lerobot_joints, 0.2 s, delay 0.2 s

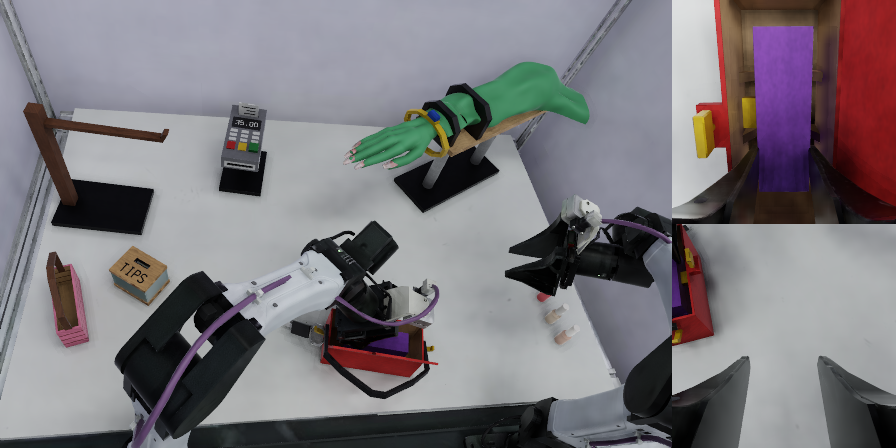R joints -28 83 68 -77 -69 -91, 275 -286 202, 43 83 -35, 89 -46 -1, 50. L joints -51 101 71 -34 30 43, 199 -34 79, -14 -59 -79, -98 21 2, 36. Camera -118 200 859, 56 -21 -80, -11 -98 18
{"right_j1.pos": -28.1, "right_j2.pos": 82.6, "right_j3.pos": 67.6, "right_j4.pos": -77.2, "right_j5.pos": -69.4, "right_j6.pos": -91.0, "right_grip.pos": 57, "left_j1.pos": -50.8, "left_j2.pos": 100.9, "left_j3.pos": 70.9, "left_j4.pos": -33.7, "left_j5.pos": 30.4, "left_j6.pos": 42.6, "left_grip.pos": 41}

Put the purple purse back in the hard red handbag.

{"right_j1.pos": -28.1, "right_j2.pos": 82.6, "right_j3.pos": 67.6, "right_j4.pos": -77.2, "right_j5.pos": -69.4, "right_j6.pos": -91.0, "right_grip.pos": 57, "left_j1.pos": -50.8, "left_j2.pos": 101.2, "left_j3.pos": 70.3, "left_j4.pos": -33.2, "left_j5.pos": 30.1, "left_j6.pos": 42.6, "left_grip.pos": 0}
